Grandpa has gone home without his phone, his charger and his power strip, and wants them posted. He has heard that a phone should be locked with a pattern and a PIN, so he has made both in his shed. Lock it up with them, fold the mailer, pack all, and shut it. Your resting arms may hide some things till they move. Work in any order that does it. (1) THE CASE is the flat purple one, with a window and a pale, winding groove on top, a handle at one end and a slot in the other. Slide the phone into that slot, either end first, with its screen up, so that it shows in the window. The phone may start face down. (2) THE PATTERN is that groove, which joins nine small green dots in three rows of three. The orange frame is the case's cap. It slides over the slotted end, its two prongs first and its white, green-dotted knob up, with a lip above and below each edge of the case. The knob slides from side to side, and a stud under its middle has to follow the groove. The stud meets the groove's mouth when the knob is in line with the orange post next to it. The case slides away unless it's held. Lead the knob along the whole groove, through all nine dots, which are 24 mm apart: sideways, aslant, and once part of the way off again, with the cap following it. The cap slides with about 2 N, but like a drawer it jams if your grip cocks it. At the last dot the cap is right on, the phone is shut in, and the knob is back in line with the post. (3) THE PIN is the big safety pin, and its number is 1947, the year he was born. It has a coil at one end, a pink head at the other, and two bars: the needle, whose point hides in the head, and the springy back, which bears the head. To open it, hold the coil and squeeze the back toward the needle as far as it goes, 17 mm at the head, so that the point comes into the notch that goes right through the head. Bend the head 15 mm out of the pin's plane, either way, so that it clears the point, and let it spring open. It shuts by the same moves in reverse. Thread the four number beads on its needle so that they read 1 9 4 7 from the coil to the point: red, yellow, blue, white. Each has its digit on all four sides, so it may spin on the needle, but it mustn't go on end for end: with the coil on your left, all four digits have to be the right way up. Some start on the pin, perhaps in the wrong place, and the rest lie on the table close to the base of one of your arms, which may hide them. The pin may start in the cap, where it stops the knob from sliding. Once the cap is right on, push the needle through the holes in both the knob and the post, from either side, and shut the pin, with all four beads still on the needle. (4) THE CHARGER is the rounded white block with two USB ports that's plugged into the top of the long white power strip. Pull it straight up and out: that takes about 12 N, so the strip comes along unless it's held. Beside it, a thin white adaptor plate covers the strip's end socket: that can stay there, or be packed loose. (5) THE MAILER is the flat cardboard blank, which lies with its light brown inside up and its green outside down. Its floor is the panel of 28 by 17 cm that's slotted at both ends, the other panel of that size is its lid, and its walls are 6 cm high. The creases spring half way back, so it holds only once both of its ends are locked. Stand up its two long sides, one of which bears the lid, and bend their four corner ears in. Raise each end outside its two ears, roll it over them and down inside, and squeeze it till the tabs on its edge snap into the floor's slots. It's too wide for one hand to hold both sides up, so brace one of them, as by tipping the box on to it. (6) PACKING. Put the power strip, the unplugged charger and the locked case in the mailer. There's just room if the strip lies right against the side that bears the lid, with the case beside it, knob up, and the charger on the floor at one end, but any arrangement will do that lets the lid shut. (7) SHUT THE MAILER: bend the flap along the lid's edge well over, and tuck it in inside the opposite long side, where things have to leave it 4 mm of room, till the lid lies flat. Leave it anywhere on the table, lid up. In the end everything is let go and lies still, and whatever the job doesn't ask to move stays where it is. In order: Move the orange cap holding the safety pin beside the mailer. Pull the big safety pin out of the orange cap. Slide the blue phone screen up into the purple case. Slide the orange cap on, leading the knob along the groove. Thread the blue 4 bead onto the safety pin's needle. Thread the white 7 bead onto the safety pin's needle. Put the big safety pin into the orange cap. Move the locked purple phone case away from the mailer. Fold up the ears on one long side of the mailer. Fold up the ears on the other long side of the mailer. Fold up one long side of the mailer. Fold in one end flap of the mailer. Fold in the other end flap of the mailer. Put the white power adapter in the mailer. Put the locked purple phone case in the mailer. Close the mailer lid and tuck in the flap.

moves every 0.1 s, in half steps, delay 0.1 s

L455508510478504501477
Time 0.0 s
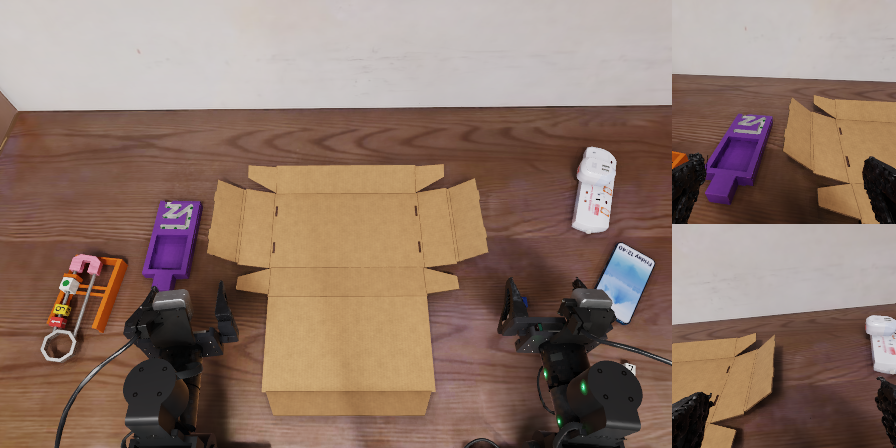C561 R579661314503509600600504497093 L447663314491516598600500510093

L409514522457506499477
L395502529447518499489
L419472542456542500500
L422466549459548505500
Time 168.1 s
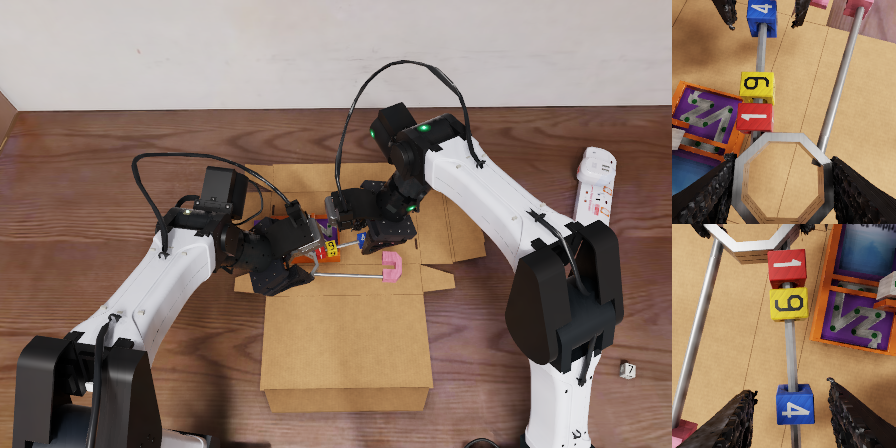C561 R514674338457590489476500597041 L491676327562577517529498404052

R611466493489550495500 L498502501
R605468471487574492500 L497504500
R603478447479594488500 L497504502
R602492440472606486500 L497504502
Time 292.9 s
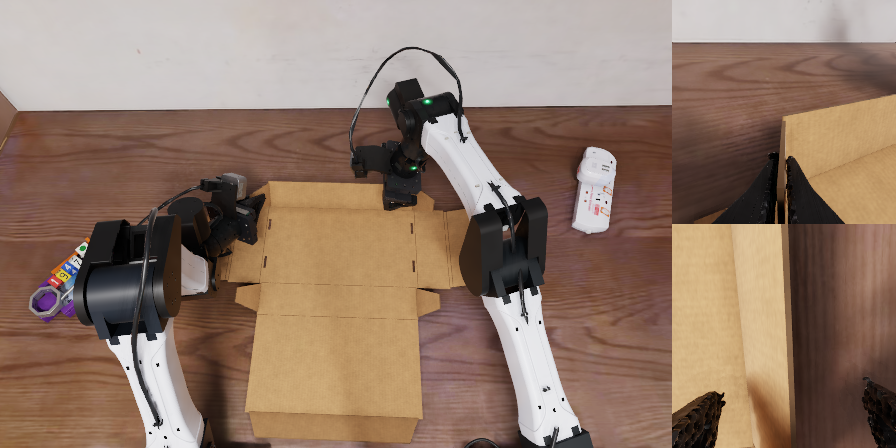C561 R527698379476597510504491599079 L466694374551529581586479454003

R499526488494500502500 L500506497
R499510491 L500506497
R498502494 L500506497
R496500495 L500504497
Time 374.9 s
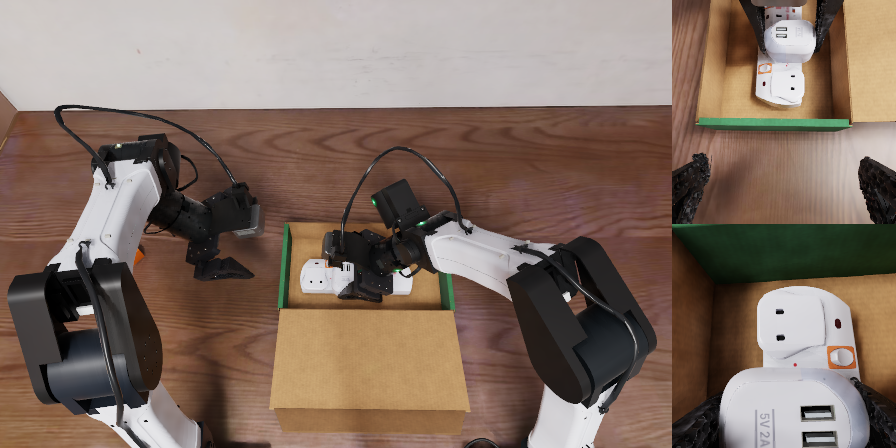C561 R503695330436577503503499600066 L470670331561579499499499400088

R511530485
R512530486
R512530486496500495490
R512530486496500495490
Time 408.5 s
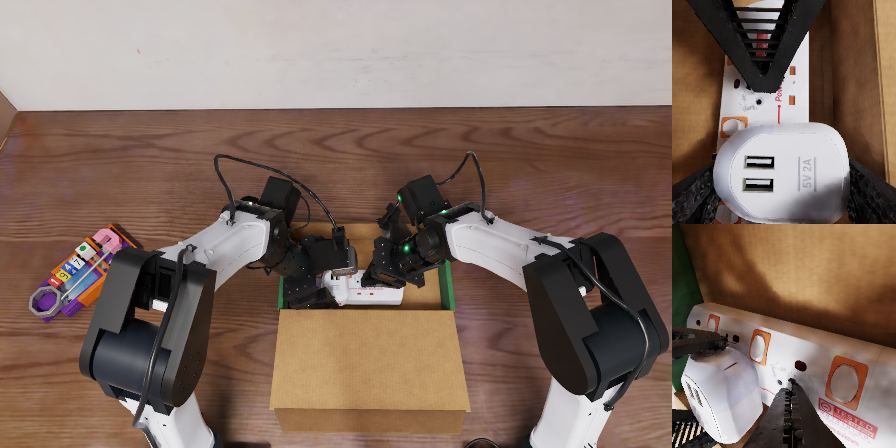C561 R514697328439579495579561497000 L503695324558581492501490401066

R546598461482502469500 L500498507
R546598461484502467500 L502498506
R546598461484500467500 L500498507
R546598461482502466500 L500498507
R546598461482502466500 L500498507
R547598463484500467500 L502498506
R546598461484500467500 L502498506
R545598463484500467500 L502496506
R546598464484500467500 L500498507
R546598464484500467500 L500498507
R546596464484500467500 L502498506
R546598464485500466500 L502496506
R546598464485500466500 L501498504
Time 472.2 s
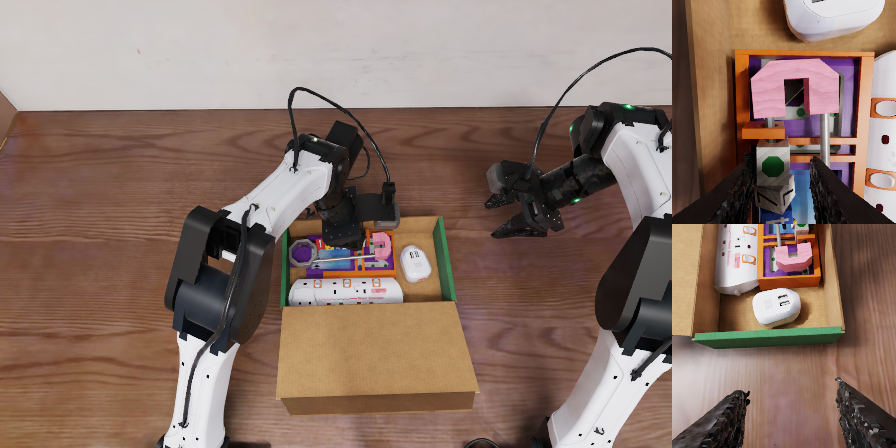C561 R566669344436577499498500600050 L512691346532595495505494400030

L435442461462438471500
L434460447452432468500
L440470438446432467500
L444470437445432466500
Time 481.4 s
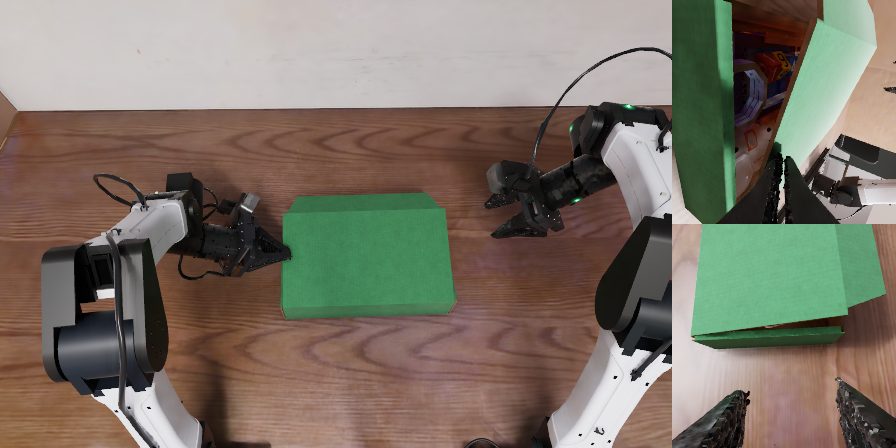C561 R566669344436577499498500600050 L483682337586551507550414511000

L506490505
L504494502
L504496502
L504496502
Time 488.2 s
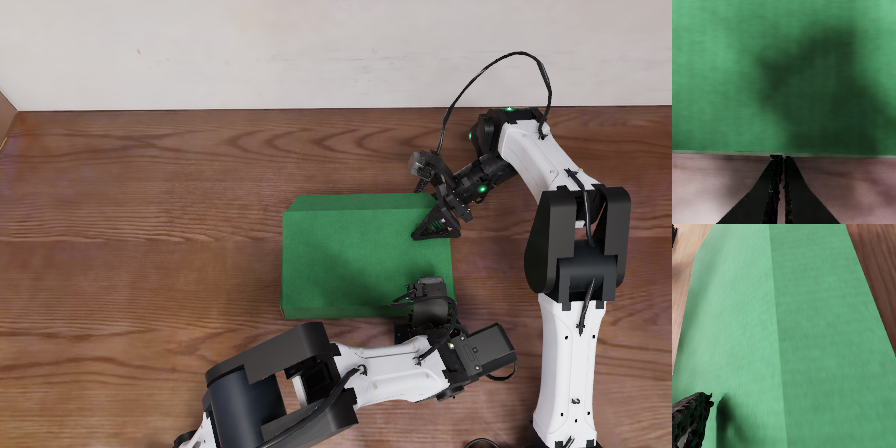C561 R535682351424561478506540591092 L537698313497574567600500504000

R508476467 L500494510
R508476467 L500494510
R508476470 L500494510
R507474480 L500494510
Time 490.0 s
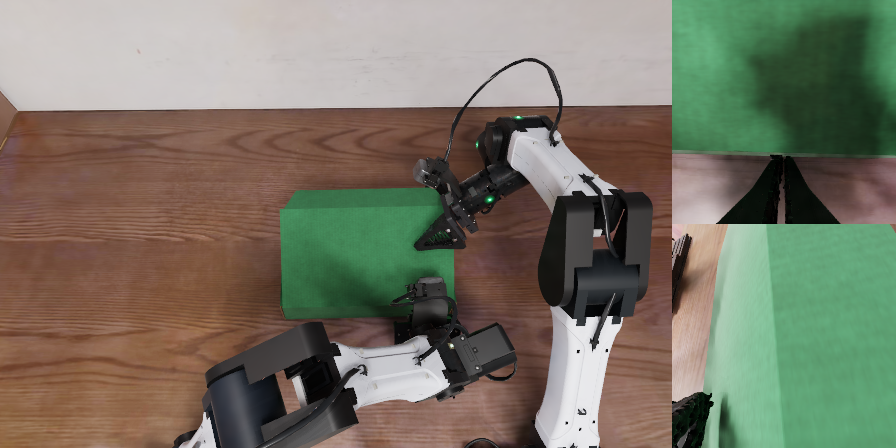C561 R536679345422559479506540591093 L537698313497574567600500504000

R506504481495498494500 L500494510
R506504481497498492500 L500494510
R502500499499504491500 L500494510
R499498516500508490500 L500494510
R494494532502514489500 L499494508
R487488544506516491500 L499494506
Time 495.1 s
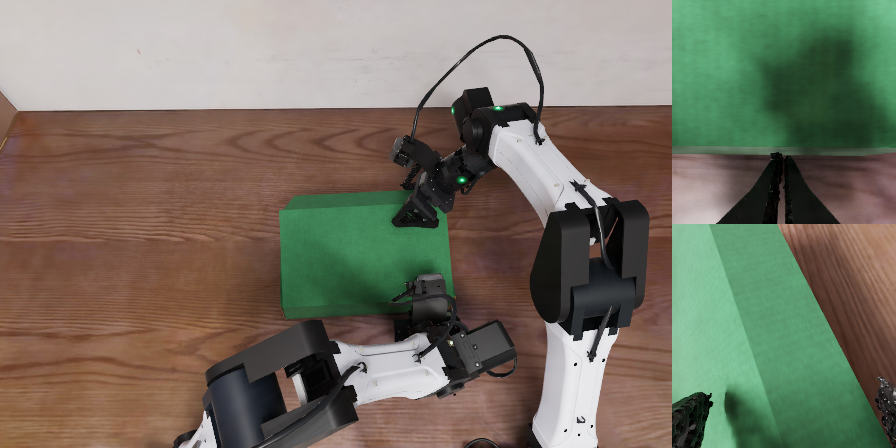C561 R530677356436577498529527592093 L537697315497573569600499506000

R508516467487496499500
R509516464486496501500 L498500504
R509516461484496502500
R509518461482494503500
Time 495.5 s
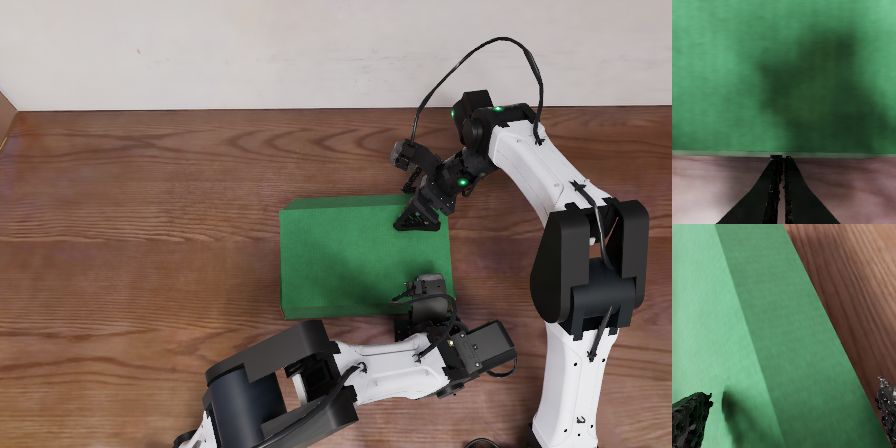C561 R530678354437577495528529592093 L537697315497573569600499506000

R509516461482494503500
R507516465485494503500
R506516474488496504500
R505516476488498504500
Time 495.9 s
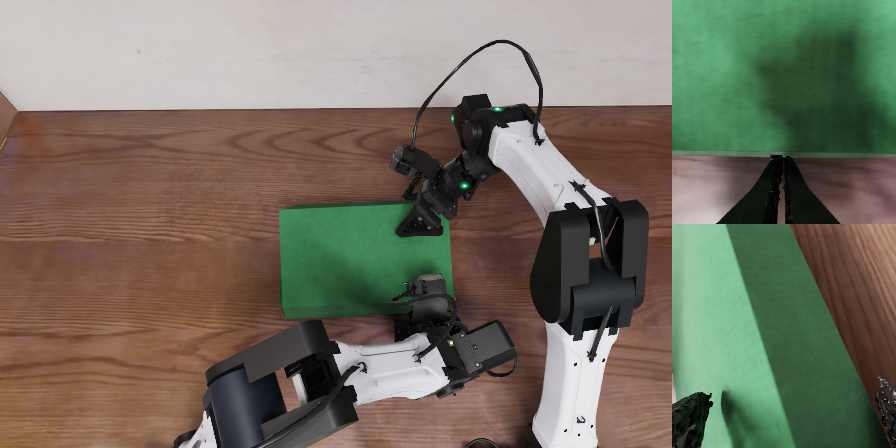C561 R531678352437577492525531592093 L537697315497573569600499505000

R506516478487498502500
R506516478487500502500
R506516481488500504500
R506516481488500504500
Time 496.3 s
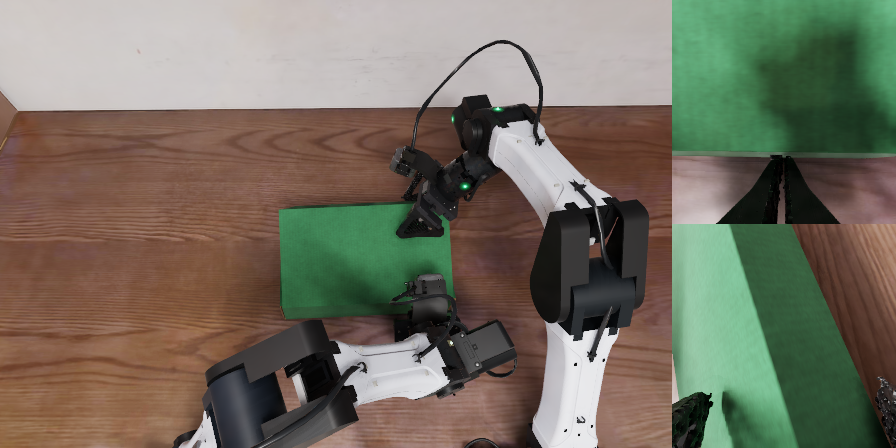C561 R531678351437577491525531592093 L537697315497573568600500505000

R506516481488500504500
R504516482488500504500
R504516482488500504500
R504516482488500504500
R504516482488500504500
R506516481488500504500
R504516482490500503500
R501516484491500501500
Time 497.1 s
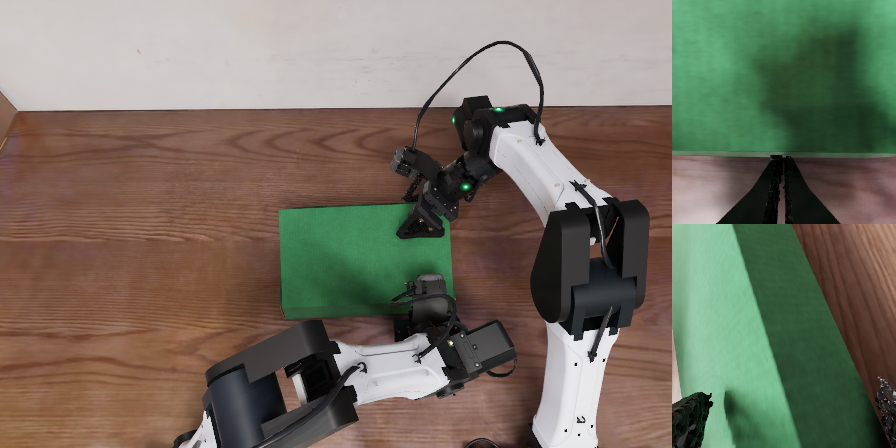C561 R531678351436576490524532591093 L537697315497573568600499505000

R501516484490500500500
R504518485490500500500
R505516486490500500500
R505516486490500500500
R503518480490498500500
R504520475490498500500
R505522469490498500500
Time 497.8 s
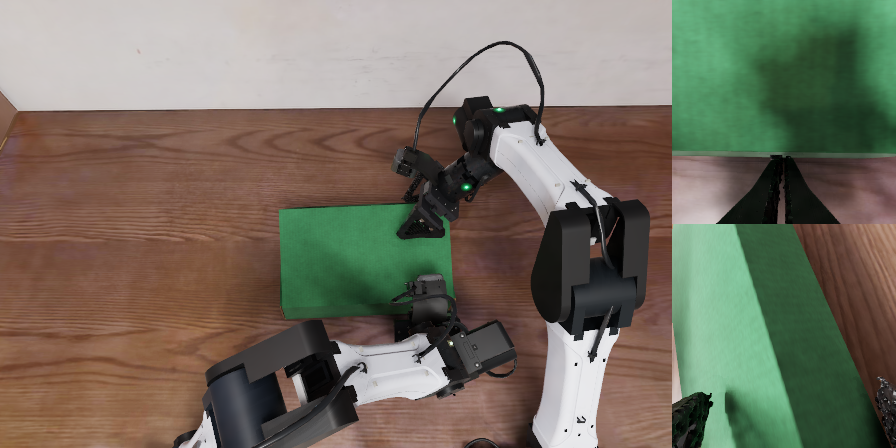C561 R531678351436576490524533591093 L537697314497573568600499505000

R506522464492498499500
R501512474 L500498503
R499502478
R498500474498496501500 L500498503
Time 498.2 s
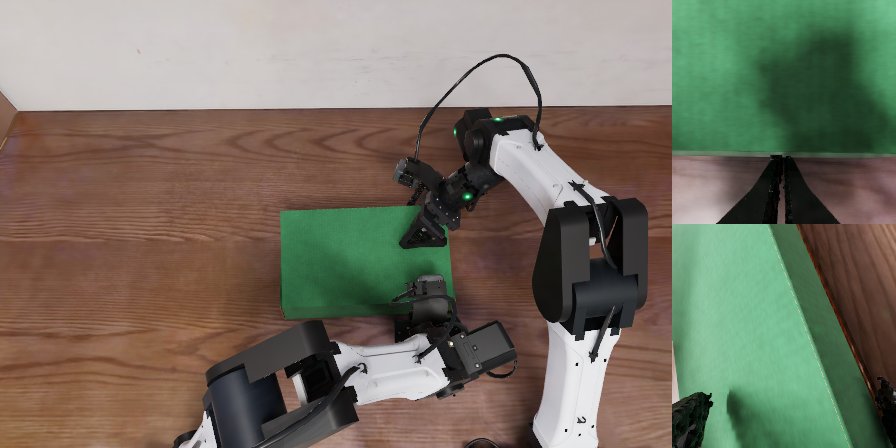C561 R532682348436576487524535591093 L537697314497573568600499505000

R498500474 L500498503
R499504471494496499500 L500498503
R496508468494496499500 L500498503
R496508468493496500500 L500498503
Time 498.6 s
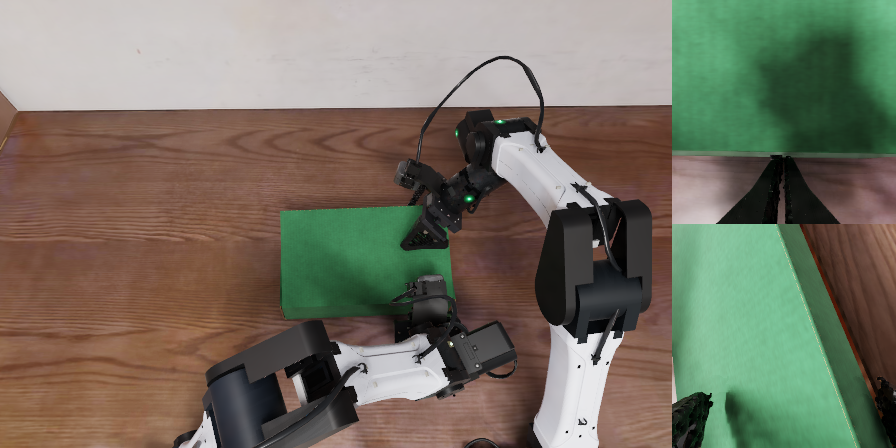C561 R533682347436576489522533592093 L537697314497573568600499505000

R495506469492498499500 L500498503
R494506472489498498500 L500498503
R494504472489500498500 L500498503
R494504472489500498500 L500498503
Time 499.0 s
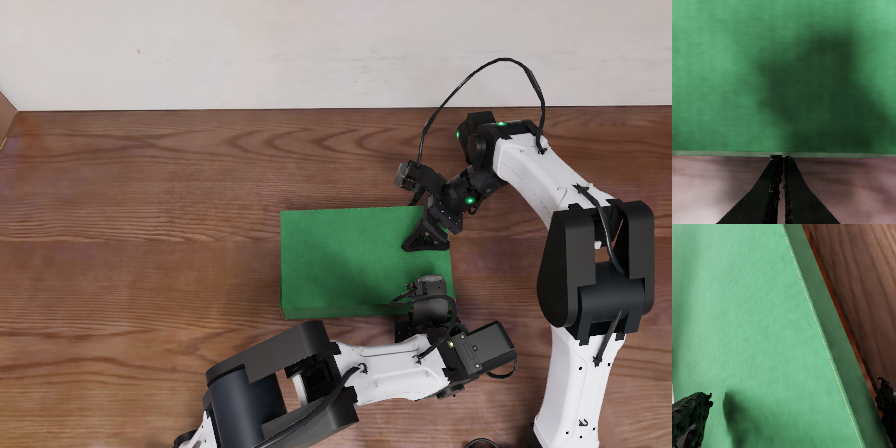C561 R533682347436576489521532592093 L537697314497573568600499505000

R494504472489500498500 L500498503
R494504472489500498500 L500498503
R494504472489500498500 L500498503
R494504472489500498500 L500498503
R494504472489500498500 L500498503
R494504472489500498500 L500498503
R494504472489500498500 L500498503
R493504470489500498500 L500498503
R494504472489500498500 L500498503
R496508468492494499500
R499510464494490499500
R500514463497486500500
R500514463499484498500
R497516462502484499500
R499518464502486499500
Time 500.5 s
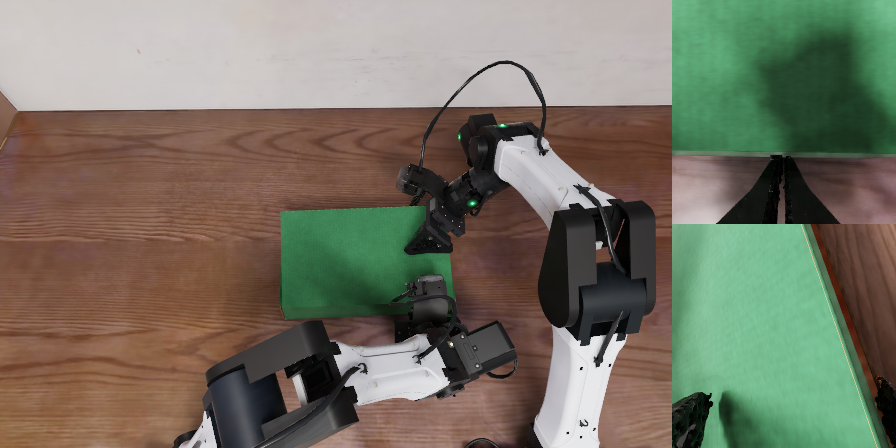C561 R534684346436576488515527595093 L537697314497573568600499505000

R497516465504486499500
R494514465504486499500
R494514465506486501500
R495516466506486501500
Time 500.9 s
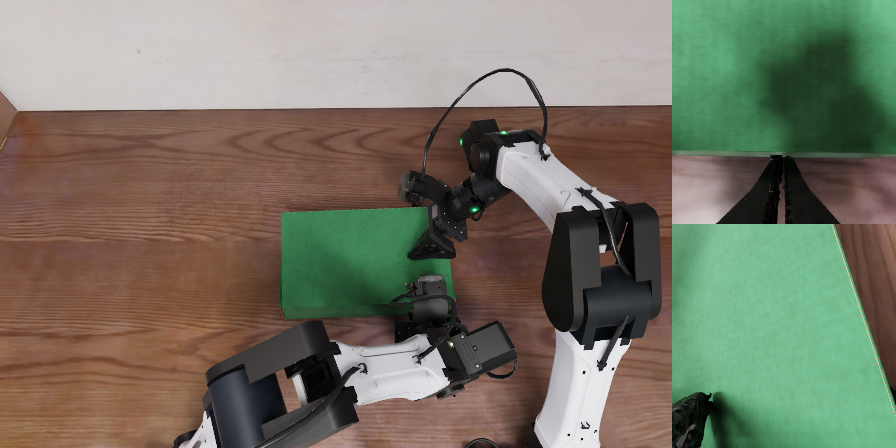C561 R535685345436577491512521597093 L537697314497573568600499505000

R494516468503486500500
R495516469499488498500
R493516470498490497500
R493518470496490495500
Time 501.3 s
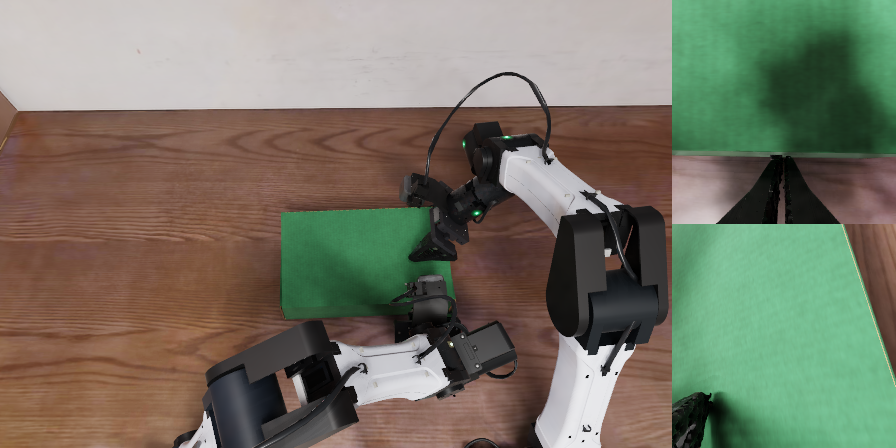C561 R535685345435576492510519598093 L537697314497573568600499505000

R493518470496490495500
R493518470495490496500
R493518470495490496500
R493518470496490495500
R494522472499488496500
R496524471504486495500
R496528471506484495500
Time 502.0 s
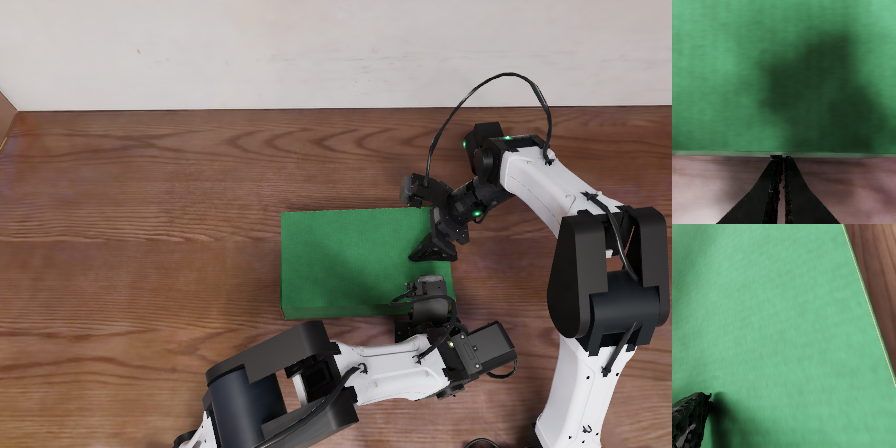C561 R535684345434575493509517598093 L537697314497573568600499505000

R497530472508484494500
R498534474509484491500
R500538473510482490500
R500544473510480490500
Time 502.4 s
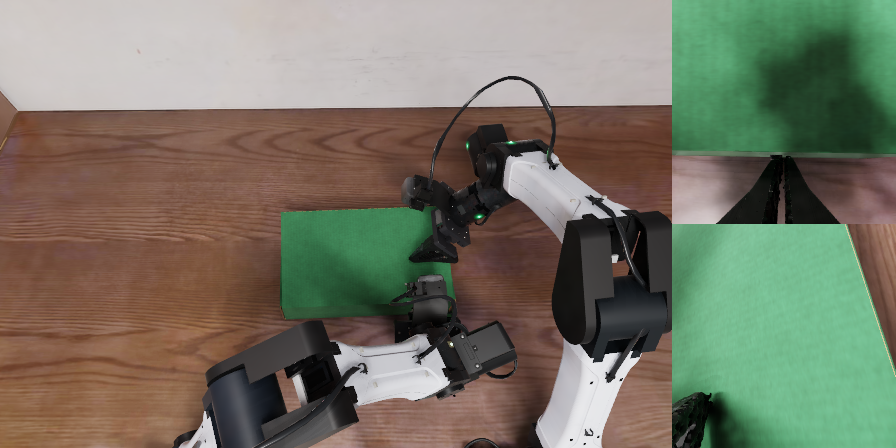C561 R534683345432574496507512599093 L537697314497573568600499505000

R501546474510480490500
R501546474508482487500
R501548474504482485500
R501550474503484483500
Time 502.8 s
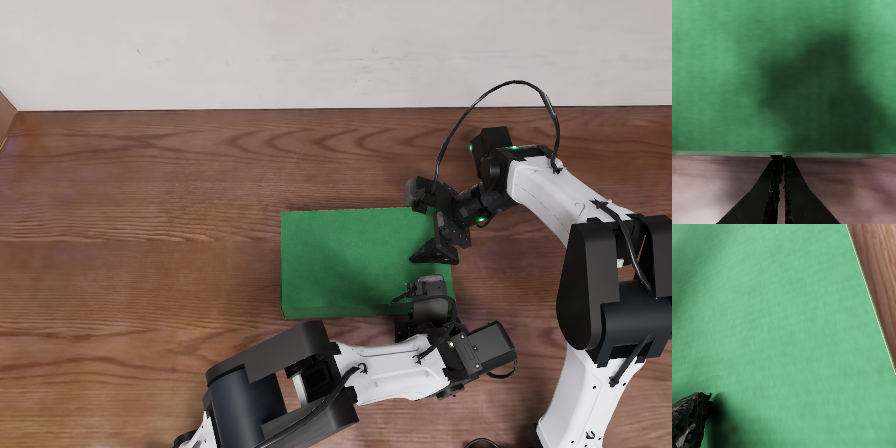C561 R534683344431572498506508599093 L537697314497573568600499505000

R502550476503484483500
R502550476501484482500
R502550476501484482500
R502550476501484482500
R502550476501484482500
R501548477498486484500
R501548477492488486500
R500546480489490488500
R500544483486492488500
R498542484483492490500
R499538486481494491500
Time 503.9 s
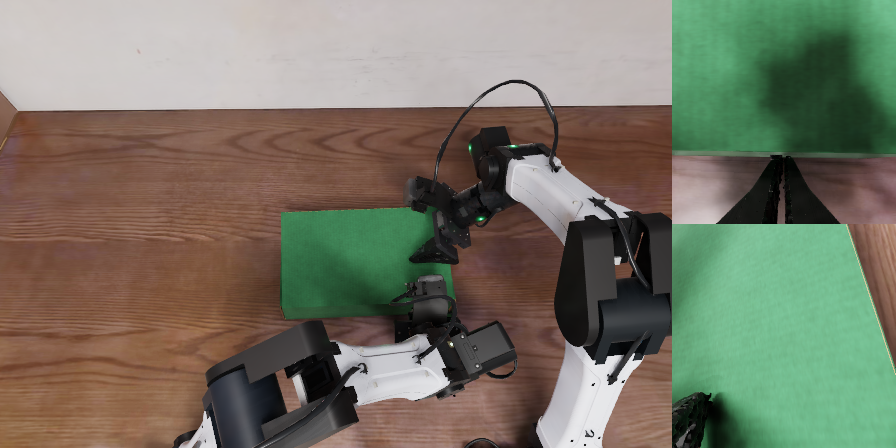C561 R534684345431572495506512599093 L537697314497573568600499505000

R499536486486494491500
R500532483490494493500
R500530483492494493500
R500530483492494493500
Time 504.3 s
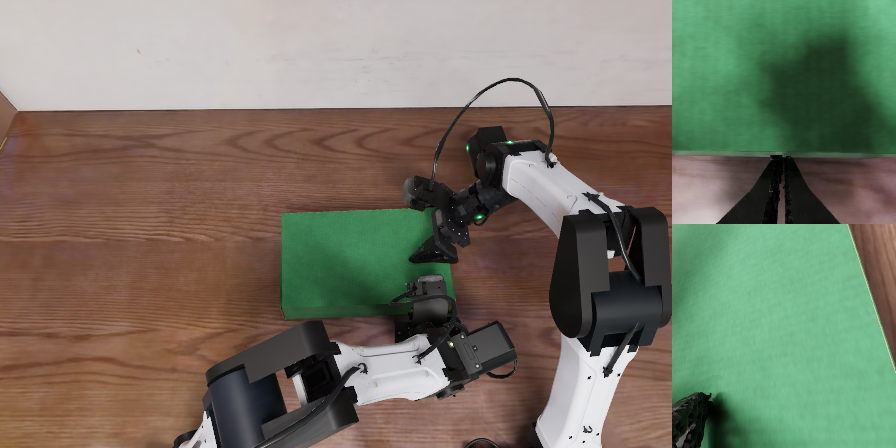C561 R534685345431572493506515599093 L537697314497573568600499505000

R500530483492494493500
R500530483492494493500
R500530483492494493500
R500530483492494493500
R499532486492494493500 L498490484500502500500
R499532486491494491500 L497484462498502501500
R499532488490494493500 L478464456
R500532490492494493500 L461444454
R499528496495494494500 L456438453495502494500
R499528498497494492500 L449444463494508495500
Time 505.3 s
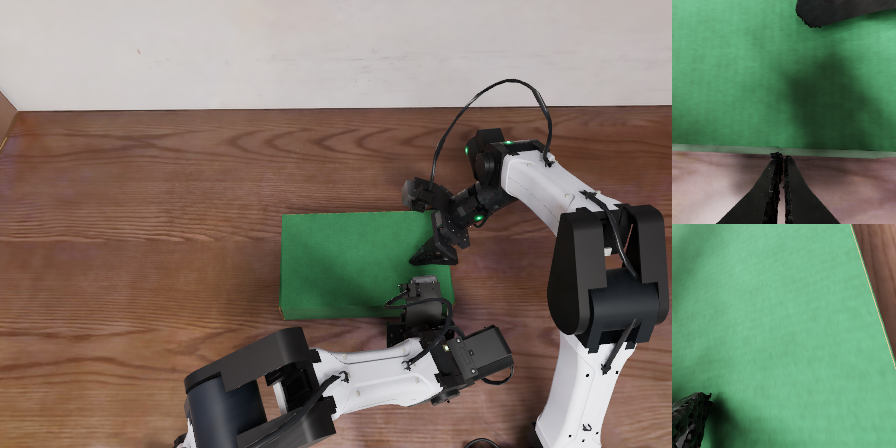C561 R534686344431572491506518598093 L531688312495571570600501506000

R499528498497494492500 L442456475493512498500
R499528498497494492500 L438464483491516501500
R499526498498494494500 L440472502490522503500
R499526498500494493500 L445482516488528504500
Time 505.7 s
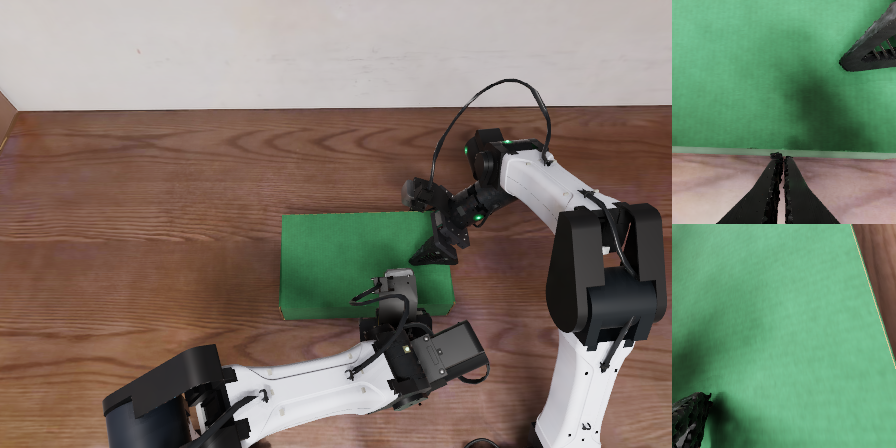C561 R534686344431572490506519598093 L520678312499569572600497504000

R499526498500494493500 L446490522486534505500
R499526498500494493500 L452496523484538509500
R499526498500494493500 L456498522484542509500
R499526498500494493500 L466500518483544507500
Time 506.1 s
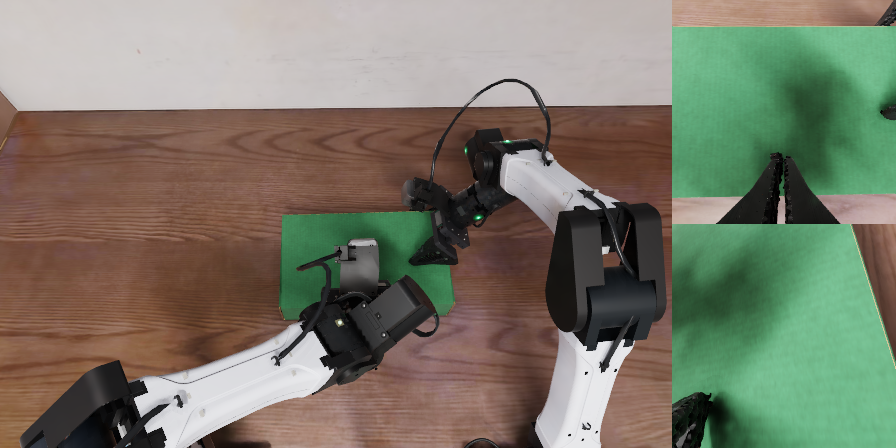C561 R534686344431572490506519598093 L508672322503569573600498498000

R499526498500494493500 L479510525485542506500
R499526498500494493500 L494516536485542503500
R499526498500494493500 L508526521484536502500
R499526498500494493500 L523536521484532502500
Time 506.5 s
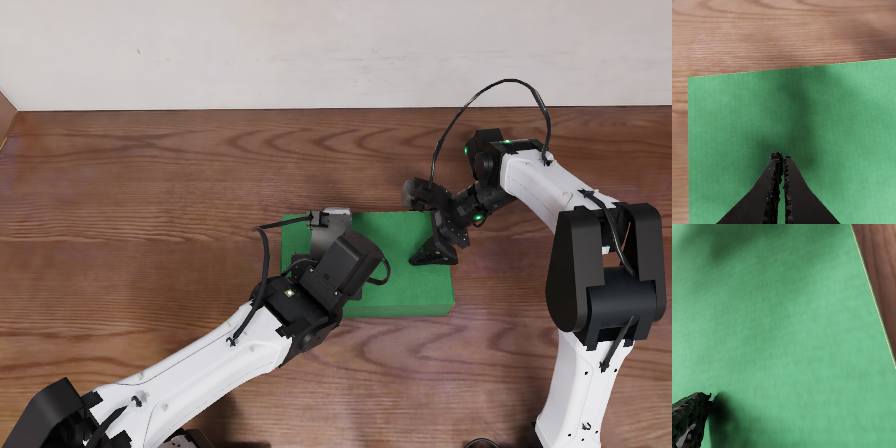C561 R534686344431572490506519598093 L500670332507569572599500490000

R499526498500494493500 L536540533484528499500
R499526498500494493500 L539540546486524498500
R499526498500494493500 L543526545488522494500
R499526498500494493500 L546516533491520491500
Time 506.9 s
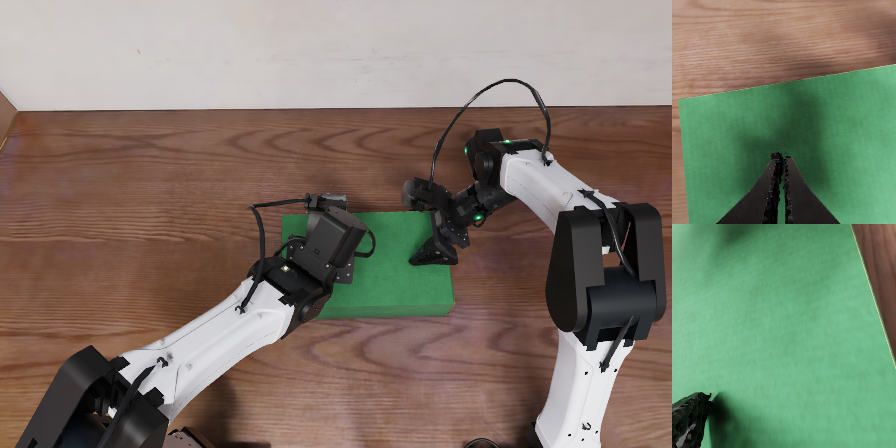C561 R534686344431572490506519598093 L499676341508573568599503486000

R499526498500494493500 L547518520493520490500
R499526498500494493500 L547524513493518490500
R499526498500494493500 L545524507491516491500
R499526498500494493500 L541524502491516491500
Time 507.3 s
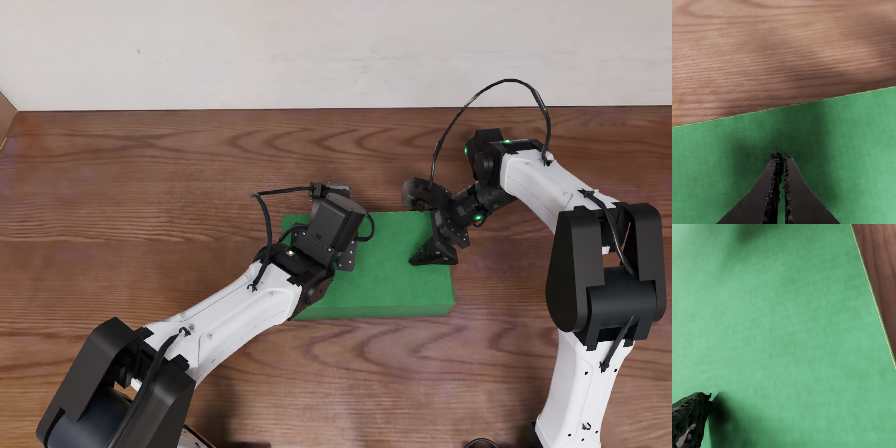C561 R534686344431572490506519598093 L501679345509573568599503484000

R499526498500494493500 L542520499493516490500
R499526498500494493500 L540520498493516490500
R499526498500494493500 L540520493491514491500
R499526498500494493500 L536522491491514491500
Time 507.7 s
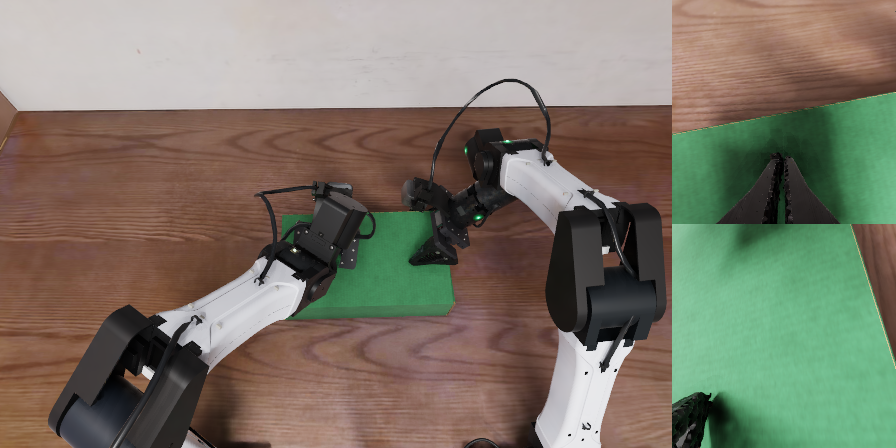C561 R534686344431572490506519598093 L501680347509572568599503484000

R499526498500494493500 L535524490491514491500
R499526498500494493500 L535524490491514491500
R499526498500494493500 L533526484490514493500
R499526498500494493500 L531526482490514493500
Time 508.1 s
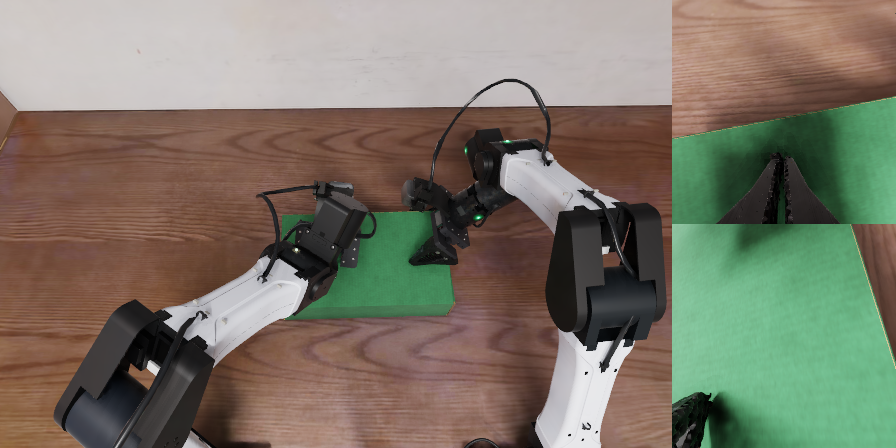C561 R534686344431572490506519598093 L502681348510571569599502484000

R499526498500494493500 L531524482490514493500
R499526498500494493500 L530526480488514494500
R499526498500494493500 L529526479488514494500
R499526498500494493500 L529526479488514494500
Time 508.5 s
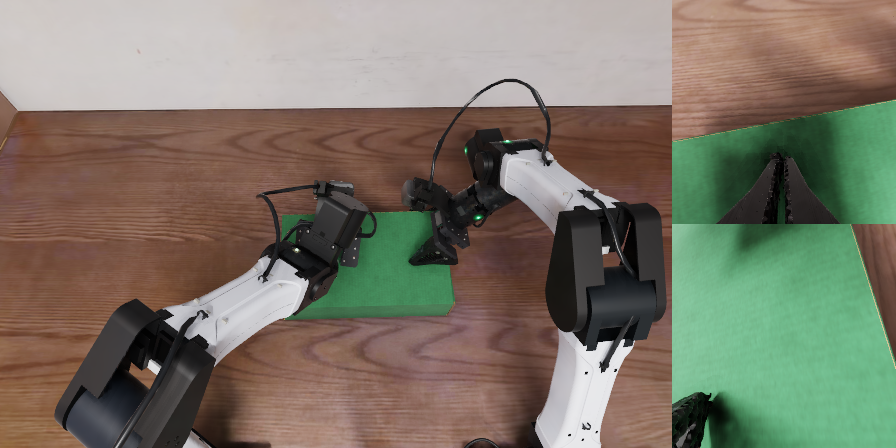C561 R534686344431572490506520598093 L502681348510571569599502483000

R499526498500494493500 L529526479488514494500
R499526498500494493500 L529526479488514494500
R499526498500494493500 L529526479488514494500
R499526498500494493500 L526524481489514495500
R499526498500494493500 L523522484489512495500
R499524498500494493500 L517520485490508497500
R500522500500494493500 L515518487492508496500
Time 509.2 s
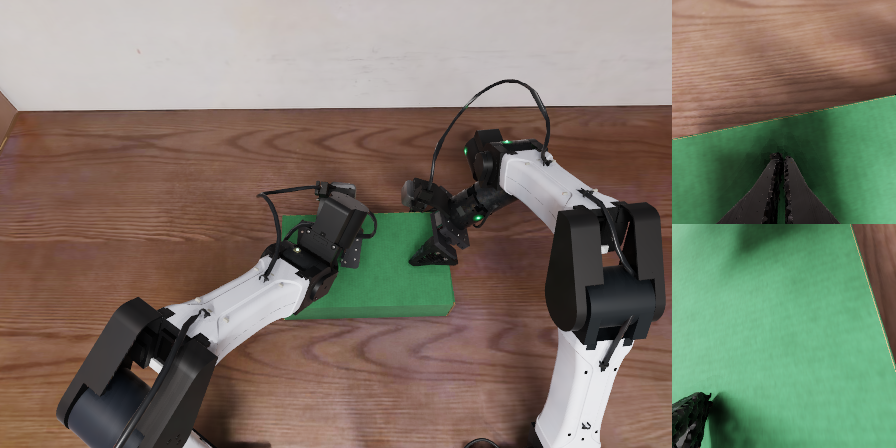C561 R534686344431572489506520598093 L503681348512572568598501482000

R500522500500494493500 L513518488493508498500
R500522500501494492500 L513518488493506498500
R500522500502494493500 L511516487493506498500
R500522500502494493500 L511516487493506498500
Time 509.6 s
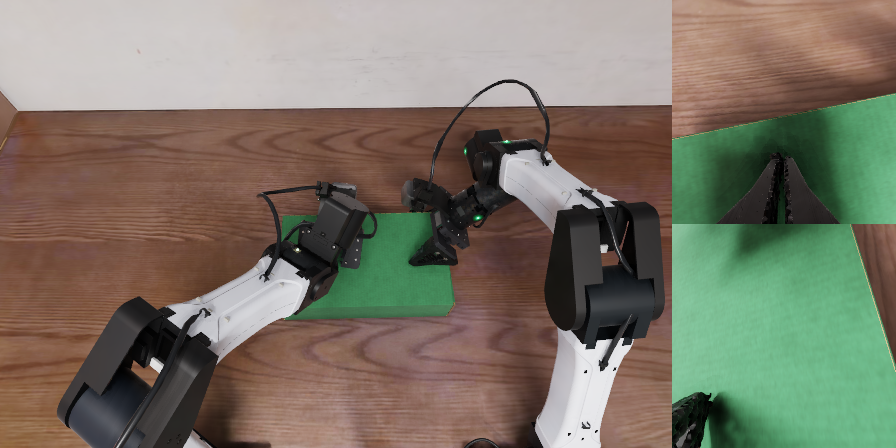C561 R534687344431572489506521598093 L504682348513572568598500481000

R500522500502494493500 L511516487493506498500
R499522498500494493500 L511516487493506498500
R499522498500494493500 L511516487493506498500
R500522500502494493500 L509516489494504499500
R500520500502494493500 L505514489494504499500
R500520500502494493500 L503514490496502501500
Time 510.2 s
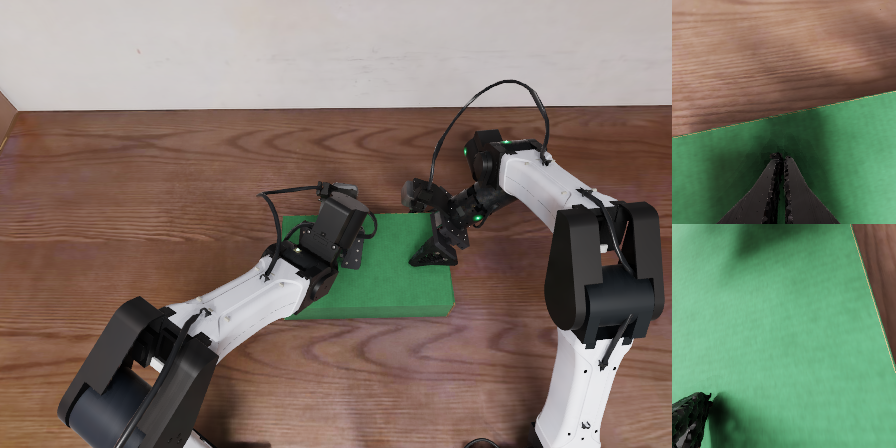C561 R534687344431572489506521598093 L505682347515572567598499480000

R500520500502494493500 L503514490
R500520500502494493500 L503512490
R499520498502494493500 L503512490
R500512500502494493500 L503516490
R500502503502494493500 L503518490
R499494508502494493500 L503518490
R499484513502494493500 L503516490
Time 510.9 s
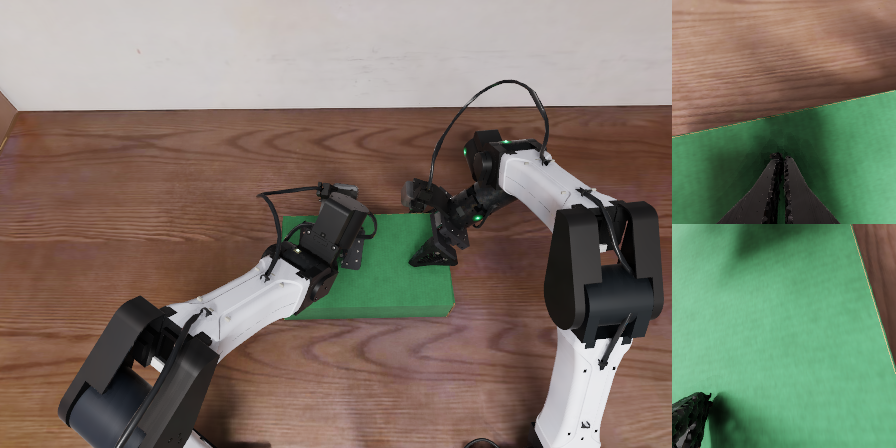C561 R535687343432573487506522597093 L505683347516573567598498479000

R498472524505496496500 L501512492
R495464534507498500500 L500510493
R500450544508498501500 L501516494
R507444550508498501500 L499520496
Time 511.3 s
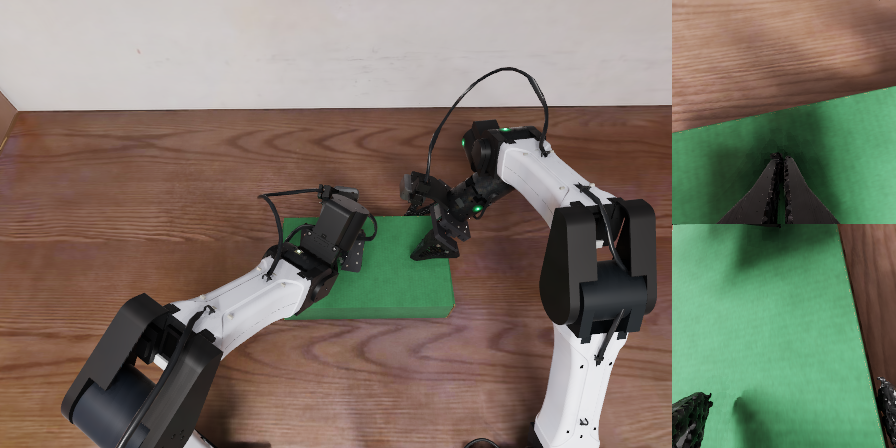C561 R535683346434574486505523597093 L505685347516574565598498478000

R534452537516496501500 L499518498
R562464517520496500500 L499516498
R584472500522496499500 L500512500
R566472499520498497500 L500508500
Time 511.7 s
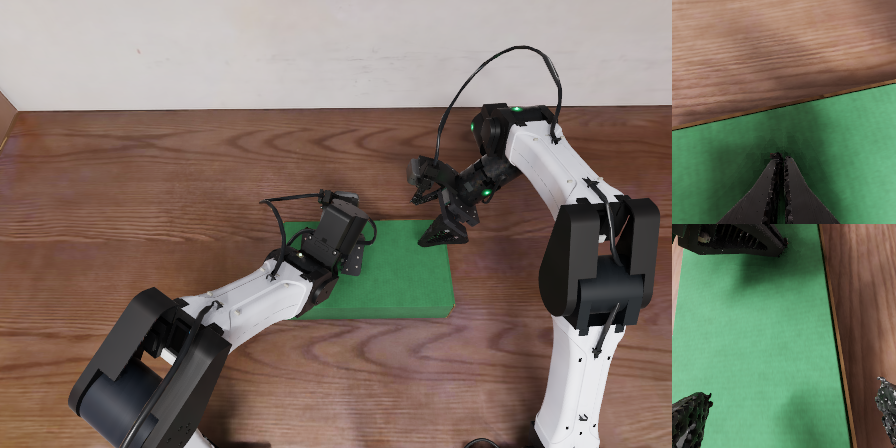C561 R541678349434574487503520598093 L505688347516574565598498478000

R563464488522496499500 L499508498
R569458482523494498500 L498512497
R576458479523492498500 L498516497
R568464488522494496500 L496518495
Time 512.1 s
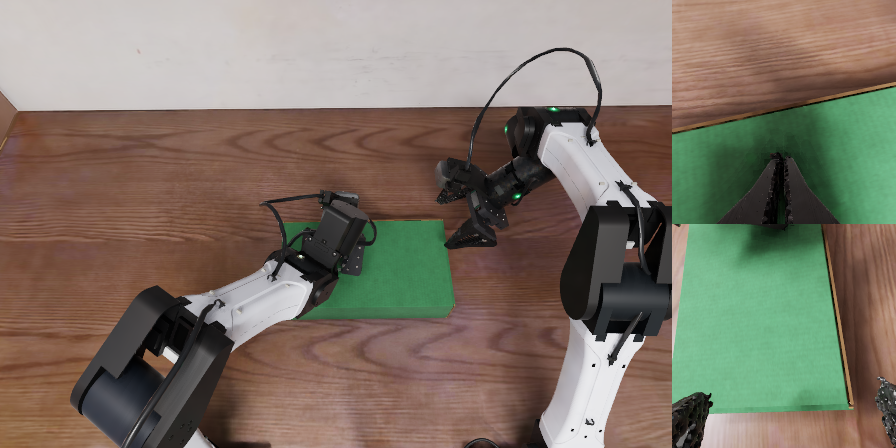C561 R551675346434575491502514599093 L506688347517573566598497478000

R558470488522494496500 L495520494
R549474486518494497500 L492522493496500505500
R545472484516496498500 L494522492496500505500
R542472489518496497500 L493524490495500506500
